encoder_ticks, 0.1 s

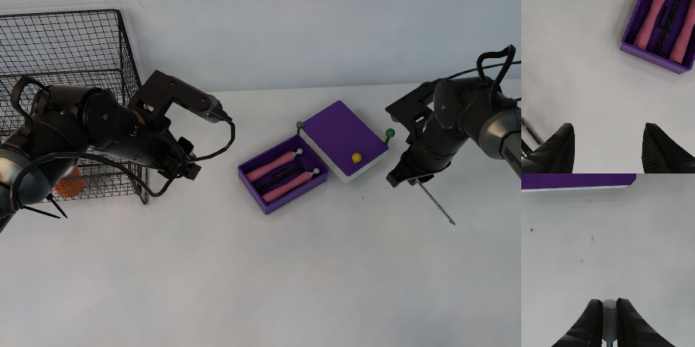R joints 3 109 -77 -1 55 -28, 391 -278 84, 10 0 -100, 51 -86 5, 9. L joints -23 100 -83 -14 52 22, 386 91 188, 32 -30 -90, -64 -77 3, 36. Camera 10 -6 783, 49 -3 -87, -6 -100 0
2079,3291,1169,2037,2674,1729,9,1782,3190,1101,1888,2635,2298,36

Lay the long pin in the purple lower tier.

2178,3228,1154,2027,2695,1540,0,1791,3150,1153,1893,2607,2281,35
